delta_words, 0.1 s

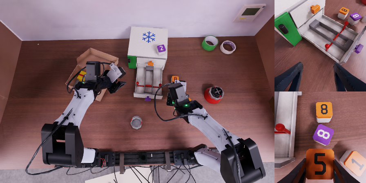R 204 809 288, 8 82 57, 99 -1 -11, 40. L -82 743 352, 65 62 43, 55 0 -83, 48. Camera 894, 0 93 36, 100 0 0

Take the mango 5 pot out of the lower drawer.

R right 7 down 21 near 13 ccw 1 close 20 L right 0 tipaway 0 close 1
